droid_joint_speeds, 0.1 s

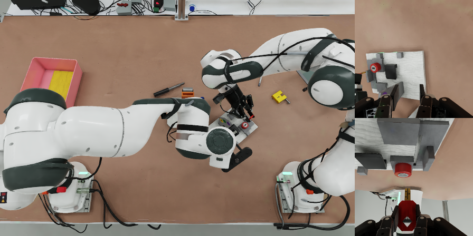R joints 26 33 17 -109 -7 79 4, 256 -305 115, -63 -61 -48, 70 -71 -2, 30. L joints -88 25 5 -108 19 146 48, 129 -163 165, 24 -24 -94, -53 78 -34, 36. Camera -96 30 1036, 36 0 -93, 0 -100 0

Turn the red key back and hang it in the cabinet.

[-0.07, -0.25, 0.00, -0.29, -0.40, 0.09, -0.39, 1.00, 0.00, 0.00, 0.00, 0.00, 0.00, 0.00, 0.00, 0.60]
